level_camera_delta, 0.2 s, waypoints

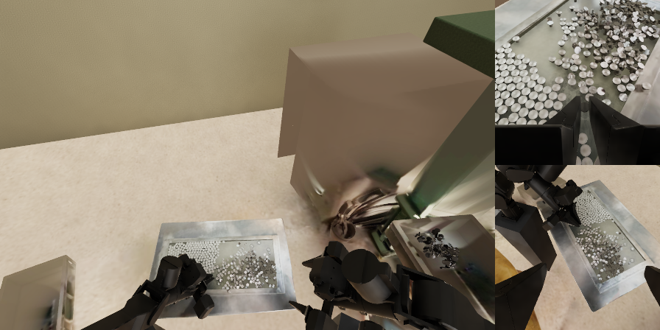R 109 570 160, -68 66 33, 44 1 90, 86. L -136 824 249, 62 64 45, 58 0 -81, 6. Camera 847, -1 74 67, 100 2 0

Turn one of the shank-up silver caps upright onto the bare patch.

R499500500500500499500 L499501499502501498497
